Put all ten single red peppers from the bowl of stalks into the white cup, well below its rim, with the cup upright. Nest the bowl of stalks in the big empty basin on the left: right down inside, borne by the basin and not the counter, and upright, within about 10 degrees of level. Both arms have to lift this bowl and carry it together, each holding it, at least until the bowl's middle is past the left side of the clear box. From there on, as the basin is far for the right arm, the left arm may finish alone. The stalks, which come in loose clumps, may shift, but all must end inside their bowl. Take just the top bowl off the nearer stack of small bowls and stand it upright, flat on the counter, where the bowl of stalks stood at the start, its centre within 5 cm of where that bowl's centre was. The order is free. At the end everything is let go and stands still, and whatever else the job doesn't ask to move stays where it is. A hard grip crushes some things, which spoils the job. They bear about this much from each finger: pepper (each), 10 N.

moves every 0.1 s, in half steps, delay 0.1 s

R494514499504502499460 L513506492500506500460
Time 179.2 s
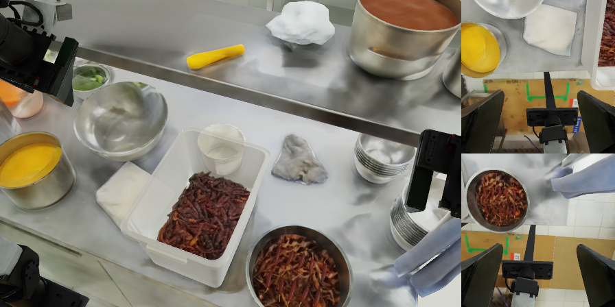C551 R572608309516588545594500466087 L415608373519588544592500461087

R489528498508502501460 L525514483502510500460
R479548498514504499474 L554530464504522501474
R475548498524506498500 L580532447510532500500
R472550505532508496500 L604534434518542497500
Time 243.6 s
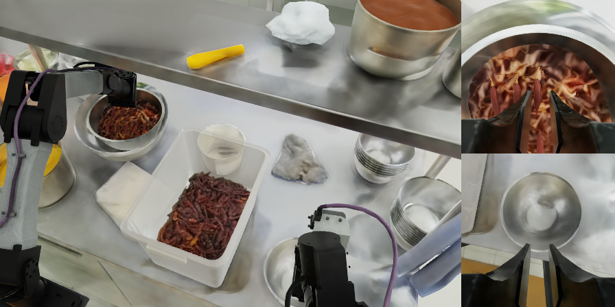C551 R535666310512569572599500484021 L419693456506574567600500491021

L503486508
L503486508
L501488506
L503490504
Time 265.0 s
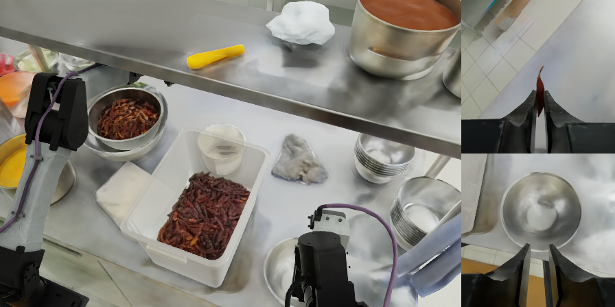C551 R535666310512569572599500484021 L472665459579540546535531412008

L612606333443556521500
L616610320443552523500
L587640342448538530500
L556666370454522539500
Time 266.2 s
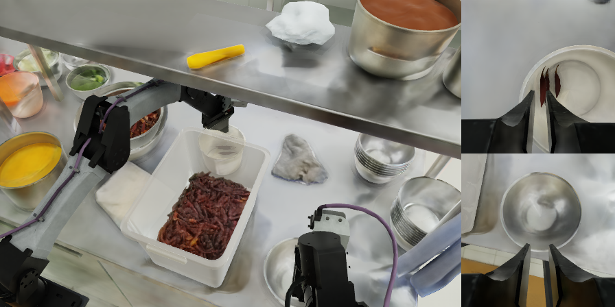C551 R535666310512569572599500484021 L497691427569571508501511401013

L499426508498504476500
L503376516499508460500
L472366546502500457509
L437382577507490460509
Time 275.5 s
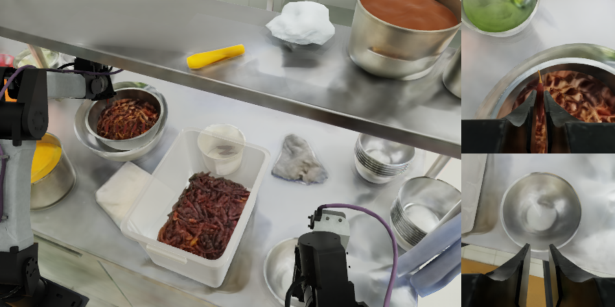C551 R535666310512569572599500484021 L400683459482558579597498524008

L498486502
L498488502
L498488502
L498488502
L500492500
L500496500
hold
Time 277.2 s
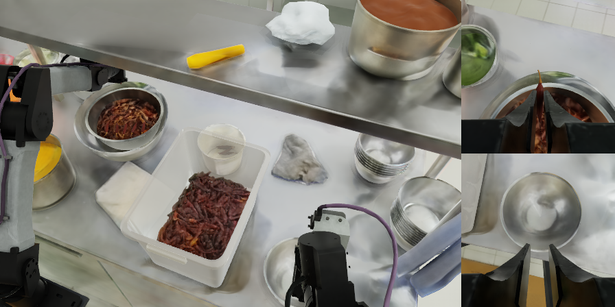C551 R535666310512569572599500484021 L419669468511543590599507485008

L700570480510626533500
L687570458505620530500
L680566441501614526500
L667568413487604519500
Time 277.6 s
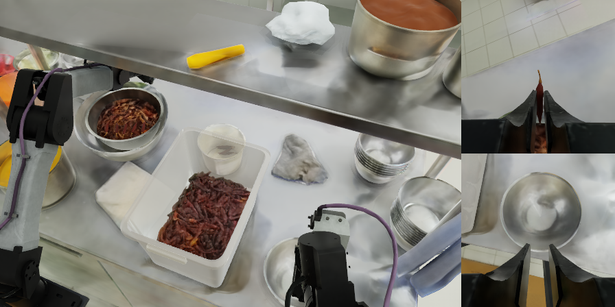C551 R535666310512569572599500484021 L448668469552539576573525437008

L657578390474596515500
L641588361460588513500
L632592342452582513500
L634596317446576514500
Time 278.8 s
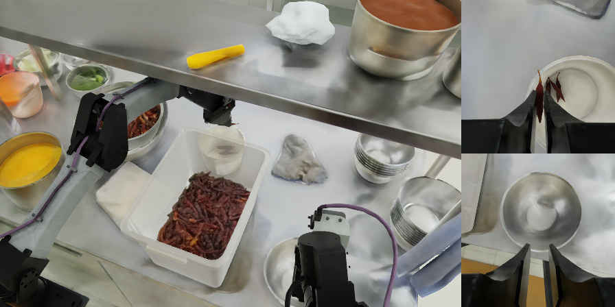C551 R535666310512569572599500484021 L498686428572568509501512401008

L467624451476500527506
L487534474486504503505
L504460499495506485500
L508400513500508465500
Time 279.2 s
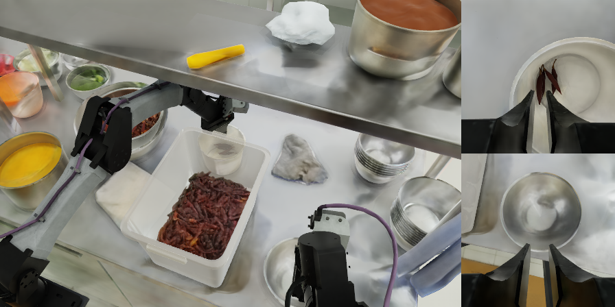C551 R535666310512569572599500484021 L495695426565575509502510400013

L514352520499512451500
L494342544506508446509
L469360565509502448509
L441408590516486456505
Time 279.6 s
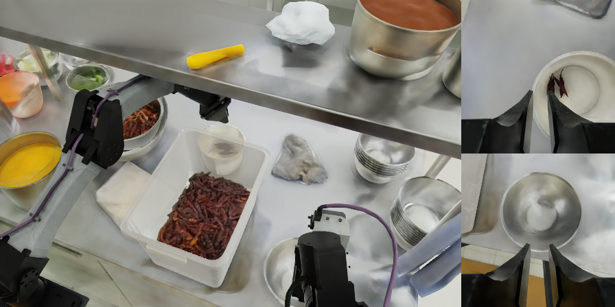C551 R535666310512569572599500484021 L496678431577563511502515401019

L425452603520476466500
L426480599523468469500
L437476599529464470500
L433462587529456470500
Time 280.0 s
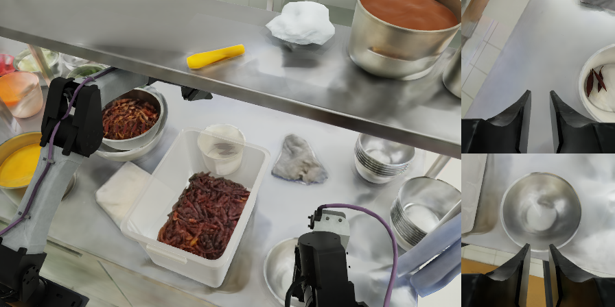C551 R535666310512569572599500484021 L483672446582550529519525405022

L427440589531450468500
L410436575518438466500
L392440566504428467500
L376460545485418464500
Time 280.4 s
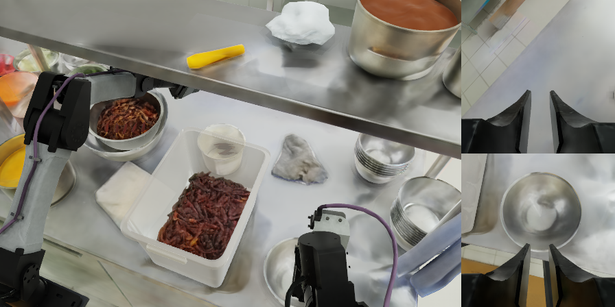C551 R535666310512569572599500484021 L472671455576539553545529415022

L367478530473412462500
L355516498451402466500
L347546473431394470500
L356558455430398474500
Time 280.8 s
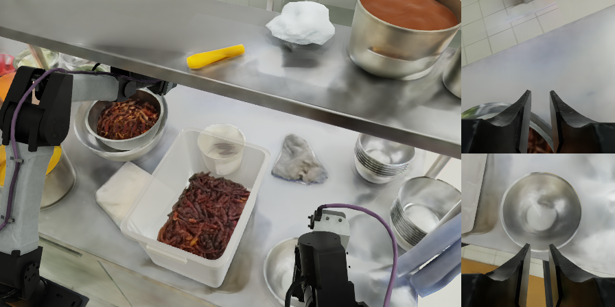C551 R535666310512569572599500484021 L453670456552540575579510439022

L368564443431406478500
L396616417428430493500
L420662397421452504500
L447646410436472506500
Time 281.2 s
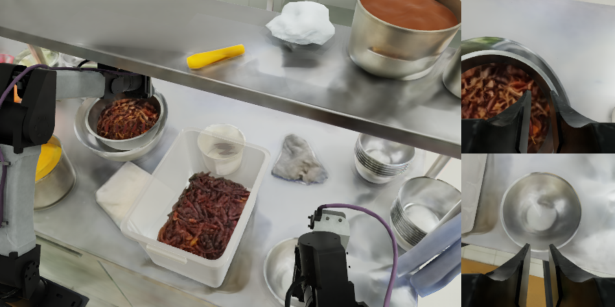C551 R535666310512569572599500484021 L436675450524559577597491476022

L464614433452484505500
L473588454466490502500
L479578465474492501500
L481574471476492500500
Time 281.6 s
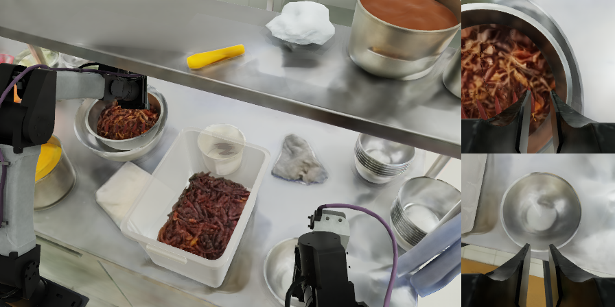C551 R535666310512569572599500484021 L433682443518570569598490484022

L481572473478494502500
L482566477480496502500
L487544482486496501500
L495518493494498499500
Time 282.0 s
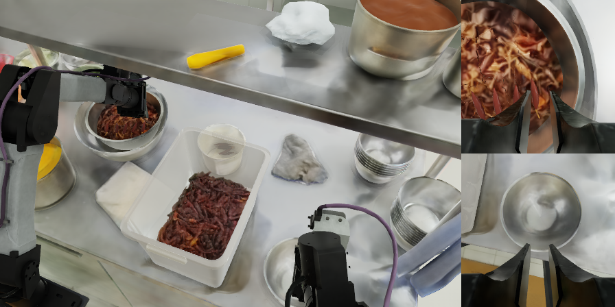C551 R535666310512569572599500484021 L430691440515577562599490488022

hold
L505494503
L505494503
L505494503
L505494503
L505494503
L505494503
L505496503
L505496503
L504496501
L502496502
L502496502
L501496504
L500496502
L500496502
L500496502
L500512498498500500500
L497528494496500503500
L497538492492500503500
L496546489491498504500
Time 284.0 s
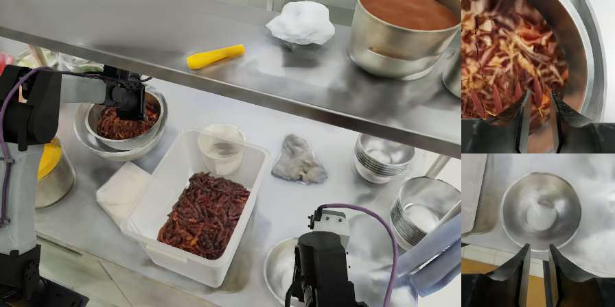C551 R535666310512569572599500484021 L430692439515578561599489489022

L496544491492498501500
L497530494
L497518496
L500514498
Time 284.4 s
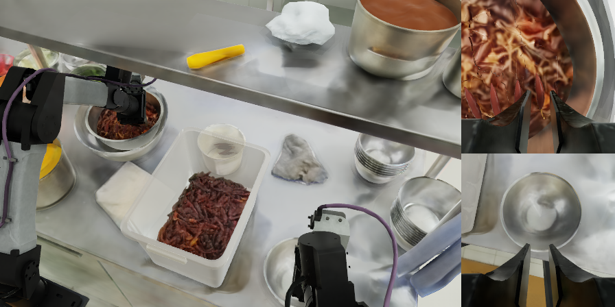C551 R535666310512569572599500484021 L430696438515579559599490490022

L500514498
L498514498
L498514498
L498512498
L500506500
hold
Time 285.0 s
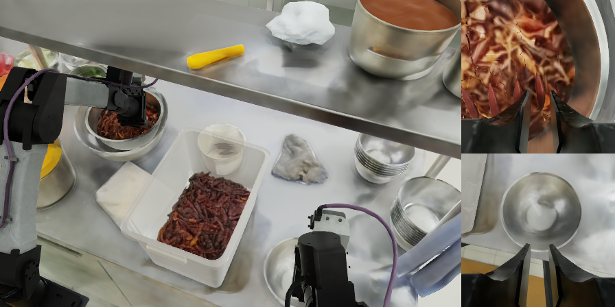C551 R535666310512569572599500484021 L430698438514580558599489490022

hold
hold
L498500500500500502486
L498500500500500502486
L498500500500500502492
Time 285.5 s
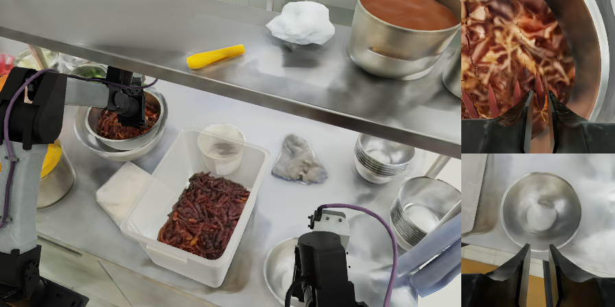C551 R535666310512569572599500484021 L430698438514580559599489490013

hold
hold
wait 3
L506446521516502497500
L509392541531500492500
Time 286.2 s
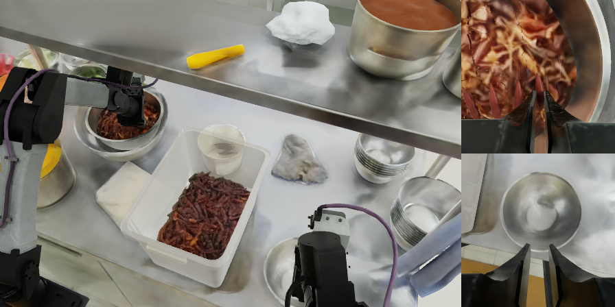C551 R535666310512569572599500484021 L429698438514580559599490491009

L510372545541500491500
L509354541545500490500
L508354535545500492500
L508364531543498492500
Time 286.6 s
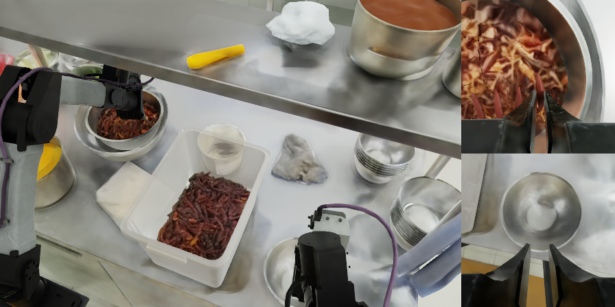C551 R535666310512569572599500484021 L430689441516572568599489489009

L504386524537498493500
L503404518530498495500
L502458502512500498500
L500504488498500500500
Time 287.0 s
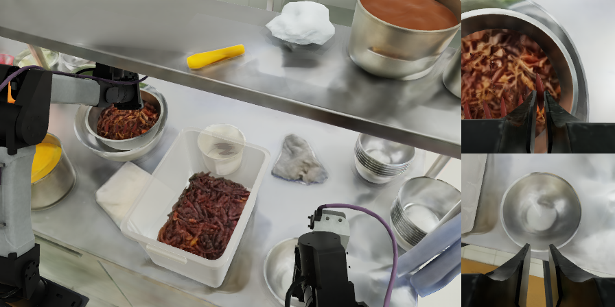C551 R535666310512569572599500484021 L430681444516563576599488489009

L499506484
L500502488
L501498492
L501494494
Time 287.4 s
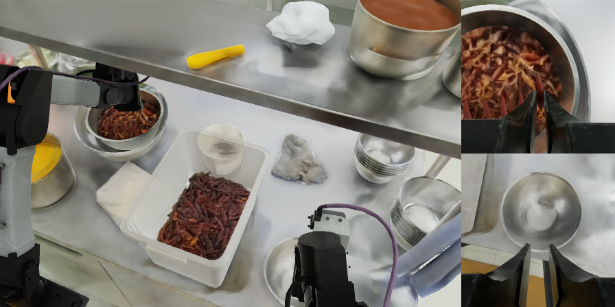C551 R535666310512569572599500484021 L430682443516564575599488489009

L501494494
L501494494
L501494494
L501492496
L502488500
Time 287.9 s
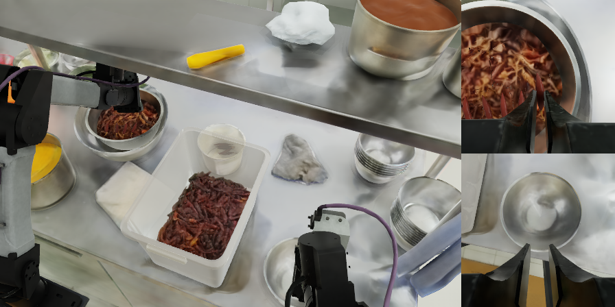C551 R535666310512569572599500484021 L430683442515565575599489489009

L502486502
L502484502
L502486502
L502486502
L502486502
L502486502
L502488502
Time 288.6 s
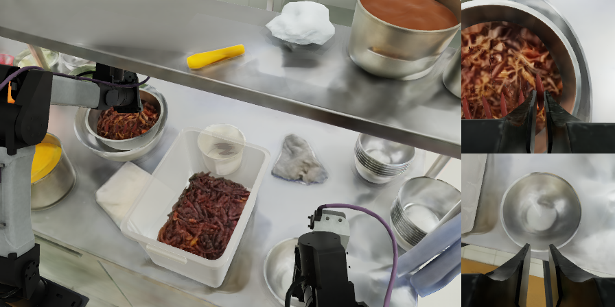C551 R535666310512569572599500484021 L430682442516565575599488489009

L502494500
hold
hold
hold
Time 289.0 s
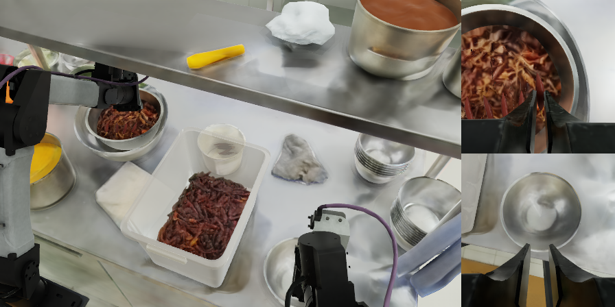C551 R535666310512569572599500484021 L430681442516564575599488489009

L502504498
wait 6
L516480523510512500500
L535456547522522500500
L569454557534548506500
L601454563543572511500
L627468560552592515500
L637494550553602521500
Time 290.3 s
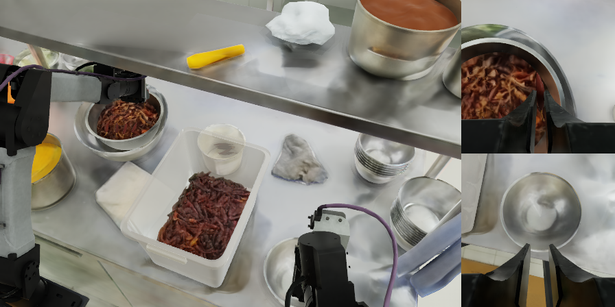C551 R535666310512569572599500484021 L438673448528555579595494470009

L634520533545600522500
L628526522538596521500
L623518516540590517500
L620514513541586515500
